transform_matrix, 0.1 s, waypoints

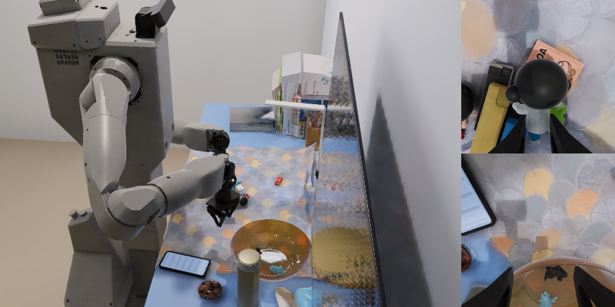R 355 -237 138, 1 0 -100, 51 86 0, 55. L 321 10 49, 4 -30 -95, -99 -13 1, 21. Camera 497 -1544 1304, -7 82 -56, 100 9 0
right matrix: -0.858 0.514 0.006 0.355 0.514 0.858 0.001 -0.237 -0.005 0.004 -1.000 0.138; gripper: 0.055
left matrix: 0.130 -0.991 0.035 0.321 -0.944 -0.134 -0.301 0.010 0.303 0.006 -0.953 0.049; gripper: 0.021

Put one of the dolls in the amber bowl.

right matrix: -0.862 0.507 0.002 0.356 0.507 0.862 -0.001 -0.237 -0.002 0.000 -1.000 0.139; gripper: 0.056
left matrix: 0.135 -0.990 0.052 0.324 -0.939 -0.144 -0.313 0.008 0.317 -0.007 -0.948 0.070; gripper: 0.000
